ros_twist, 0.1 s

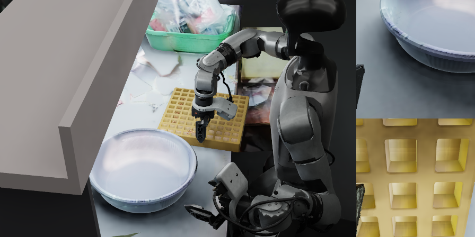R 249 -73 36, -1 2 -100, -9 100 2, 68. L 163 284 159, 89 -35 -28, -36 -93 2, 82. Camera -7 999 917, 23 -76 -60, -96 -29 0

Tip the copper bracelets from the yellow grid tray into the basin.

right_twist: {linear: {x: -0.003, y: -0.001, z: -0.006}, angular: {x: 0.00, y: 0.00, z: 0.00}}
right_gripper: {position: 0.067}
left_twist: {linear: {x: 0.000, y: 0.000, z: 0.000}, angular: {x: 0.00, y: 0.00, z: 0.00}}
left_gripper: {position: 0.082}
